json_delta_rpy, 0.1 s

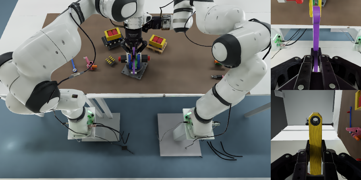R 480 34 294, -2 100 0, -1 0 -100, 23. L 198 30 334, -27 1 -96, 2 -100 -1, 10. Camera -294 6 982, 42 2 -91, 1 -100 -2

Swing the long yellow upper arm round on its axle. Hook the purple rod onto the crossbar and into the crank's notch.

{"right": {"grip": 0.00}, "left": {"position": {"x": 0.5, "y": 0.2, "z": -1.5}, "grip": 0.00}}
